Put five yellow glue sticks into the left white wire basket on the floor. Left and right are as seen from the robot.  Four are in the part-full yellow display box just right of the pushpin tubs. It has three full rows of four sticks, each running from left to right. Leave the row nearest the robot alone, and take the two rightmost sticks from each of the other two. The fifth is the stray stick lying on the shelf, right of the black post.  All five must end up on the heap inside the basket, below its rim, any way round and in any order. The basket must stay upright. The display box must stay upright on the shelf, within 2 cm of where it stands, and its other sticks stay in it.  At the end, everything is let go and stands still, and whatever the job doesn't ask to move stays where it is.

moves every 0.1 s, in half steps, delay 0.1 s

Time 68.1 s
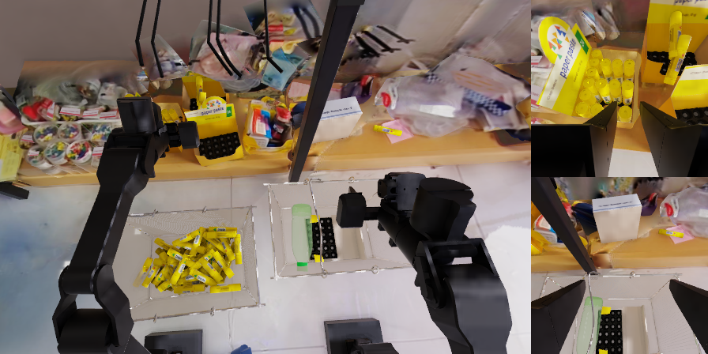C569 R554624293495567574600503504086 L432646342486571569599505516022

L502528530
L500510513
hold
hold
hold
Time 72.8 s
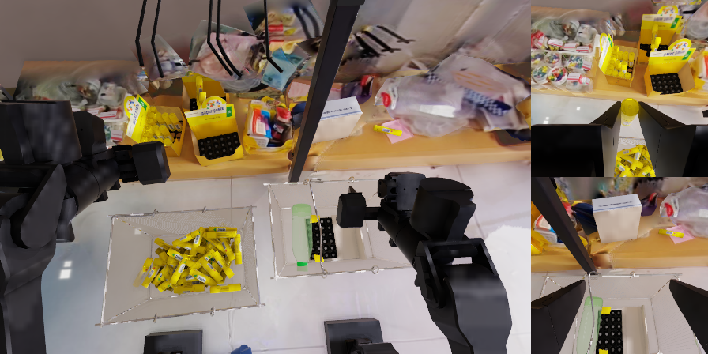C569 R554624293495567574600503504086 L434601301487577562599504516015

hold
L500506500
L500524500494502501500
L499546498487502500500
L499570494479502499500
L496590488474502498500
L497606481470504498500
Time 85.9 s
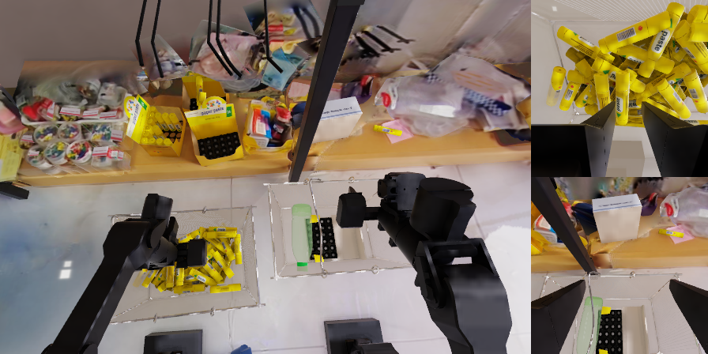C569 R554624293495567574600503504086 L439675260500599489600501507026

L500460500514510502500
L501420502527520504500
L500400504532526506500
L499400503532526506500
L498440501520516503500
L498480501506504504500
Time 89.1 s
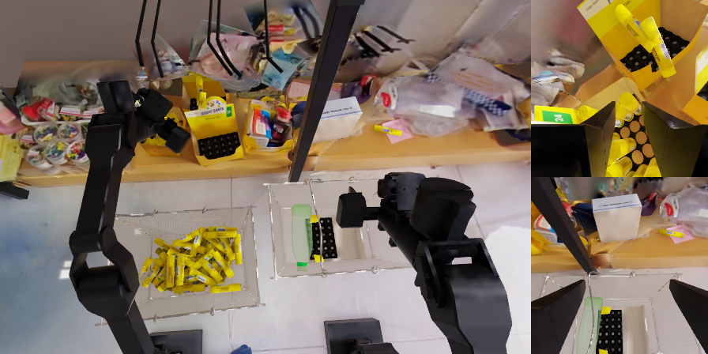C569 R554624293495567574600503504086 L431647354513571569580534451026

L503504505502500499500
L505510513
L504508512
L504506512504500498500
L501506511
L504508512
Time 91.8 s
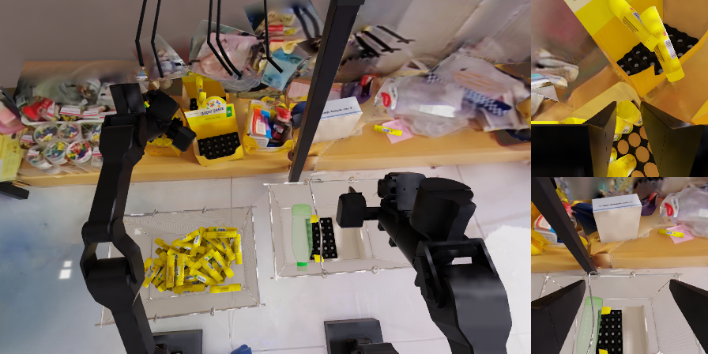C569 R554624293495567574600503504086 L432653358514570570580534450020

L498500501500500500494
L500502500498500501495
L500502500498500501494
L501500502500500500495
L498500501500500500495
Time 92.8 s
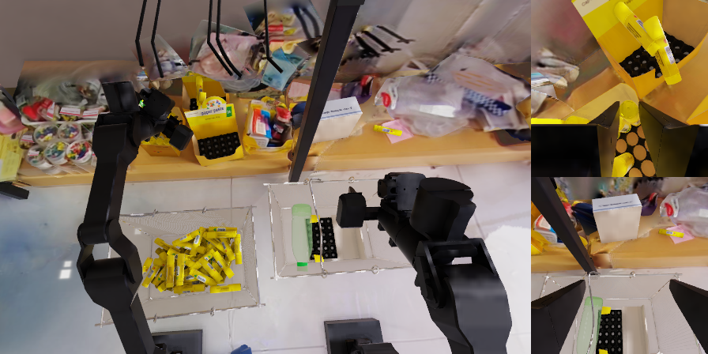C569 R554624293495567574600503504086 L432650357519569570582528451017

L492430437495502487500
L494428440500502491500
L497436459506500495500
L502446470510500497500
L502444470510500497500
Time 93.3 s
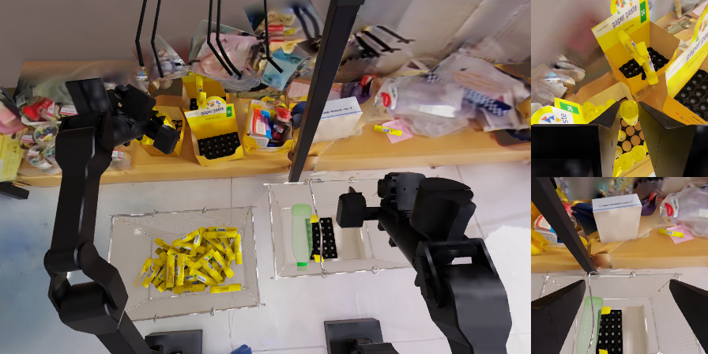C569 R554624293495567574600503504086 L431634346523566571584523451017

L503438440501498497500
L505436412490494498500
L505436399486490498500
L506436401487490500500
L507438400487490500500
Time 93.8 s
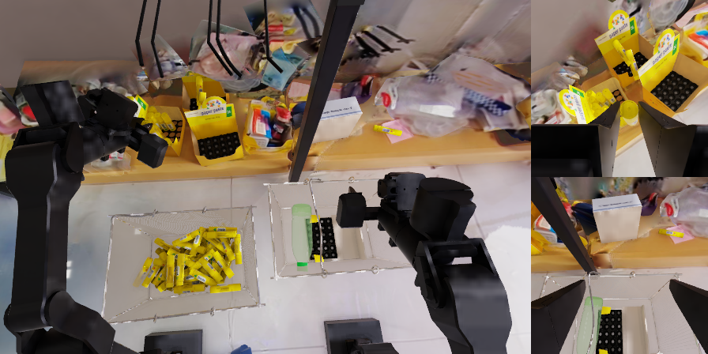C569 R554624293495567574600503504086 L431617326520570569587520455017

L507436400487492500500
L505436399486492498500
L505434399487492500500
L502460438491494500500
L502486481
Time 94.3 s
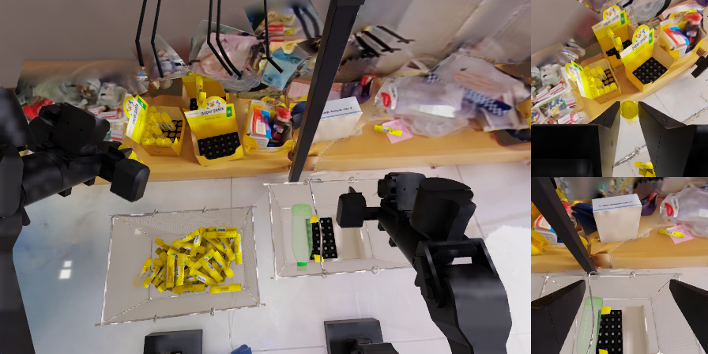C569 R554624293495567574600503504086 L432601303515577563590516459017

hold
hold
hold
hold
L502504499
L504520498494496496500
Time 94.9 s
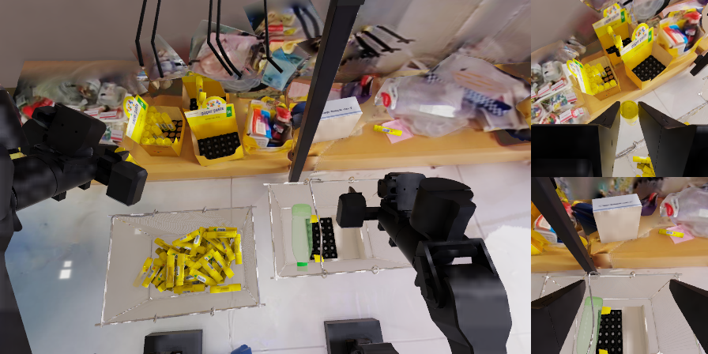C569 R554624293495567574600503504086 L432602304515577562590515459017

L508540498486492494500
L513562495480490492500
L517580489475488490500
L520594483470484490500
L522606473467482492500
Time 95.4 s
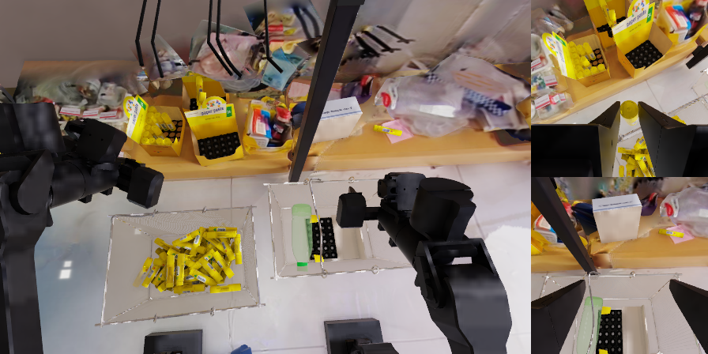C569 R554624293495567574600503504086 L436618301516586548594502466017

L524614463463480494500
L523620452462478495500
L522622442461476498500
L521622431462476499500
L516616422463478503500
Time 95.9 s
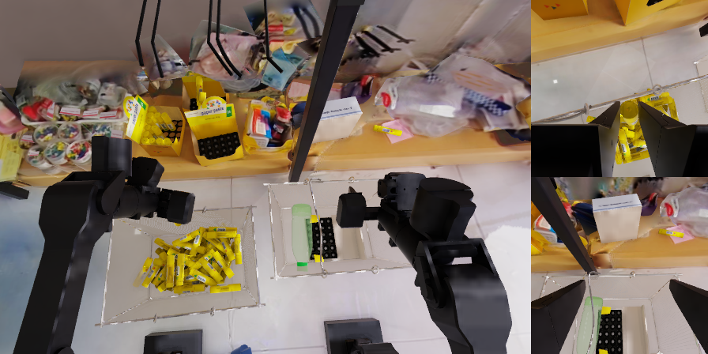C569 R554624293495567574600503504086 L442648287511597520599492486017

L514608417464480505500
L510596414468482507500
L505584417471482510500
L502570425476484510500
L500556435479488508500
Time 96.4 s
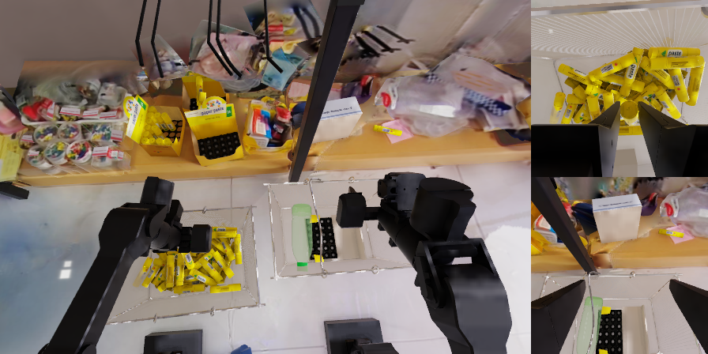C569 R554624293495567574600503504086 L444670266502600494600498503017

L500540451486492507500
L498522470493494504500
L499508489
hold
hold
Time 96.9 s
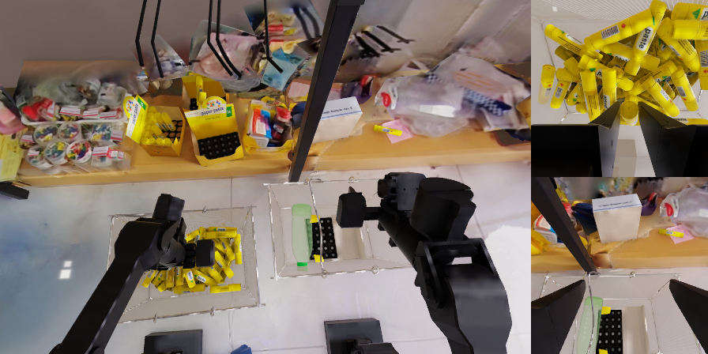C569 R554624293495567574600503504086 L444675259500599488600501507017

hold
hold
L500500500500500500514
L502500499500500500510
hold
hold
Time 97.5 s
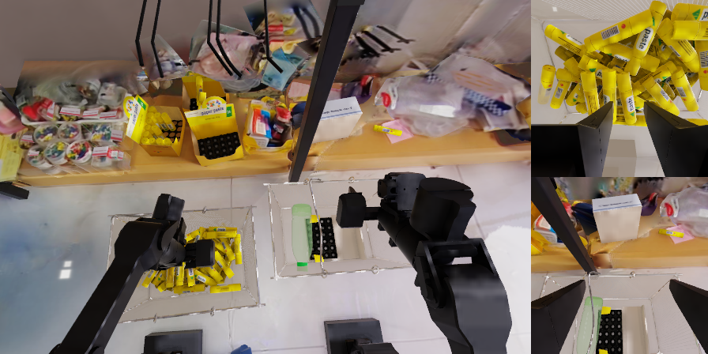C569 R554624293495567574600503504086 L444675259499599488600501507023

hold
hold
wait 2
L498470501513508504500
L499440503526518507500
L499424503534522510500
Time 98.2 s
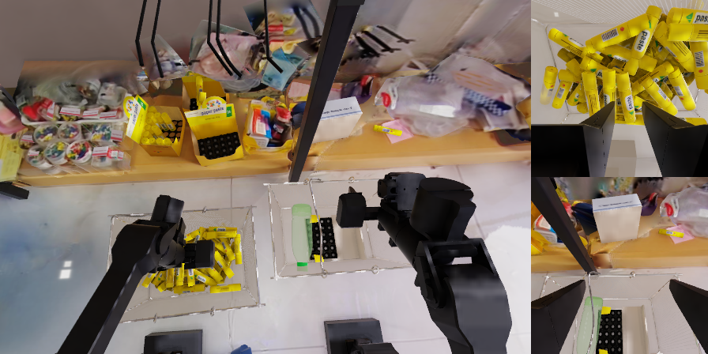C569 R554624293495567574600503504086 L444669260497600497600503503027

L499426503534522510500
L498456501521512505500
L500486500507504501500
hold
hold
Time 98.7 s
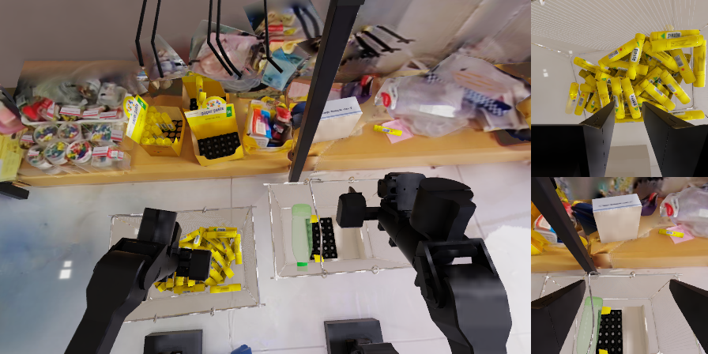C569 R554624293495567574600503504086 L443660260494599513600507493027

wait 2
L499498507
L500492527504504500500
L502482557511508499500
L502474587515510499500
L501468612519512497500
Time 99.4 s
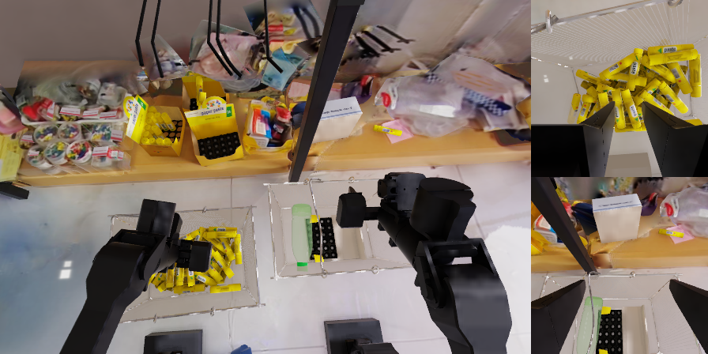C569 R554624293495567574600503504086 L444657270495598519599507490027

L497464632523514497500
L491464646527516500500
L484466654529516503500
L478468659530516505500
L472470660530518507500
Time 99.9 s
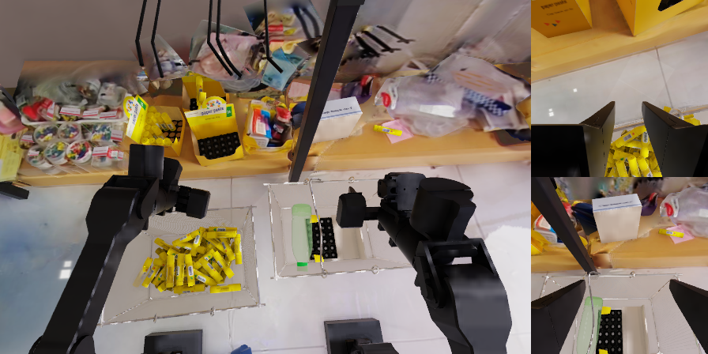C569 R554624293495567574600503504086 L441650307499592540597510479027

L466476654531518509500
L461480643530516511500
L460484628529514512500
L459488613526512511500
L462492593522512511500
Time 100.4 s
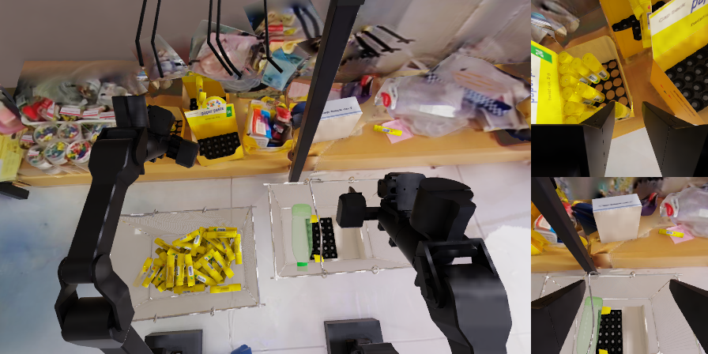C569 R554624293495567574600503504086 L432647342500579562592524470027

L466496574517510511500
L475498553513506509500
L485498532509504504500
L496500513
L499500503
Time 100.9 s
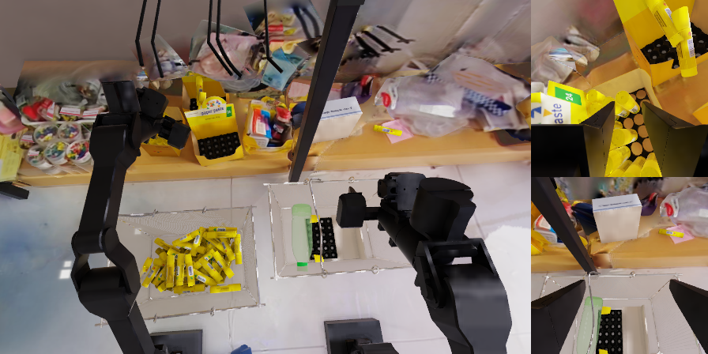C569 R554624293495567574600503504086 L427647354499572569589532468027

hold
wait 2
L499504507503498501500
L501508515
L498508514503498501500
L500506513504498500500
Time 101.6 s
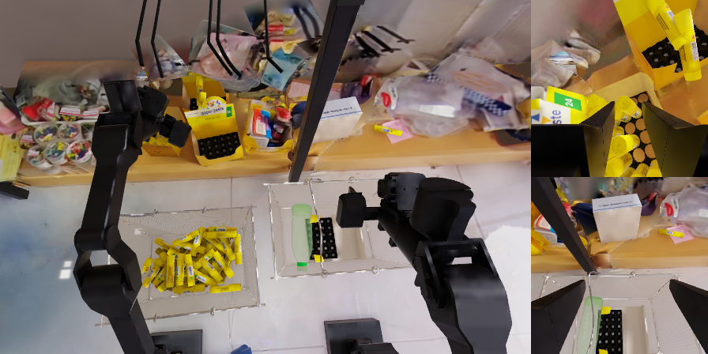C569 R554624293495567574600503504086 L427649356499571570589533468027

L500508513
L498508514504498500500
L500504509
L501504506
L500504509502500499500
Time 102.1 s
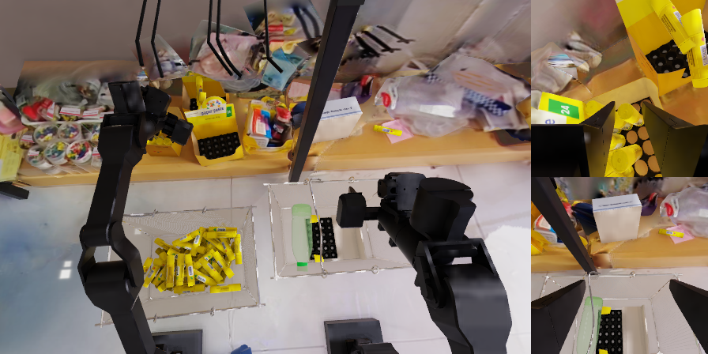C569 R554624293495567574600503504086 L427650358498569572589534470027

L500506509
L502508508
L499502507502498499500
L500504504
L498508501
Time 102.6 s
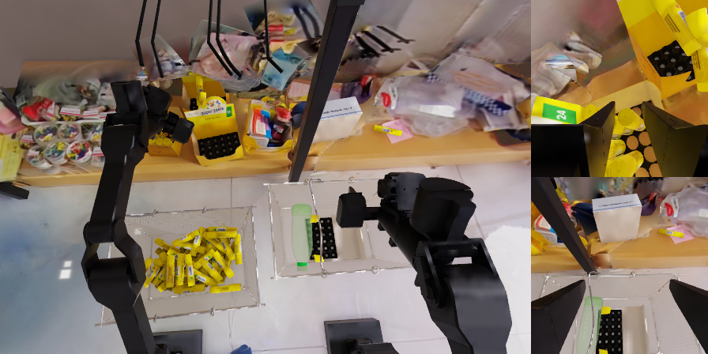C569 R554624293495567574600503504086 L427651360498568573590533471027

L498510501
L498510501
L498506496496502502500
L499504494
L503502492495502503500
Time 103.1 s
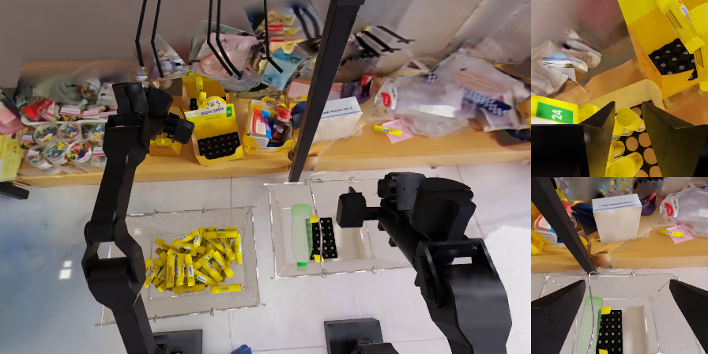C569 R554624293495567574600503504086 L427653360498569572589534470027

L505504493
L503500496
hold
hold
hold
